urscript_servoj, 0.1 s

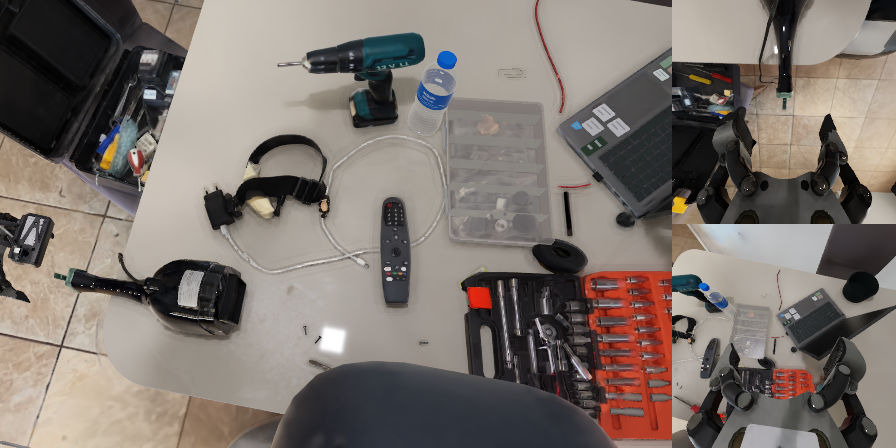R joints -32 -37 77 -100 -29 5 81, 557 -356 375, 78 19 -59, 24 -97 1, 121. L joints 113 32 -60 -81 72 -34 50, 269 540 114, 3 -38 -93, -100 -7 0, 93. Camera 170 44 953, 30 6 -95, 20 -98 0
servoj([-0.5516, -0.6447, 1.3524, -1.7496, -0.5045, 0.0886, 1.4091]) # right
rq_move(0) # right
servoj([1.9718, 0.5626, -1.0428, -1.4135, 1.2605, -0.5974, 0.8748]) # left
rq_move(59) # left

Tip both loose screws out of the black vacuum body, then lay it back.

halt
